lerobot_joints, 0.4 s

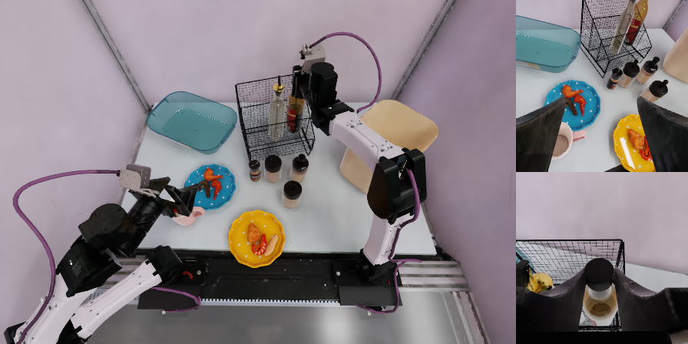R joints 22 110 95 7 10 0, 558 -104 304, 97 21 -12, 22 -98 1, 32. L joints -46 16 46 -37 -25 -15, 167 224 310, 93 -36 -10, -34 -92 19, 86. Camera -124 8 849, 51 3 -86, 1 -100 -3
{"right_j1.pos": 22.3, "right_j2.pos": 109.8, "right_j3.pos": 94.6, "right_j4.pos": 7.1, "right_j5.pos": 10.3, "right_j6.pos": -0.1, "right_grip.pos": 38, "left_j1.pos": -45.7, "left_j2.pos": 16.3, "left_j3.pos": 45.8, "left_j4.pos": -37.3, "left_j5.pos": -25.0, "left_j6.pos": -14.8, "left_grip.pos": 100}

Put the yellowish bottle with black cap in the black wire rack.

{"right_j1.pos": 22.4, "right_j2.pos": 109.6, "right_j3.pos": 90.8, "right_j4.pos": 12.3, "right_j5.pos": 10.3, "right_j6.pos": 0.3, "right_grip.pos": 0, "left_j1.pos": -45.7, "left_j2.pos": 16.3, "left_j3.pos": 45.8, "left_j4.pos": -37.3, "left_j5.pos": -25.0, "left_j6.pos": -14.8, "left_grip.pos": 100}
